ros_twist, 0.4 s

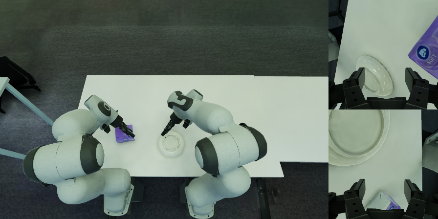R 318 -25 132, -42 55 -72, -74 26 62, 56. L 300 183 132, -30 -61 -74, 66 43 -62, 56. Camera -88 -39 1172, 48 2 -88, 3 -100 0

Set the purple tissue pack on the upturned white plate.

right_twist: {linear: {x: 0.030, y: 0.129, z: 0.000}, angular: {x: -0.04, y: -0.19, z: 0.45}}
right_gripper: {position: 0.056}
left_twist: {linear: {x: 0.014, y: 0.119, z: -0.004}, angular: {x: 0.09, y: -0.14, z: -0.28}}
left_gripper: {position: 0.056}
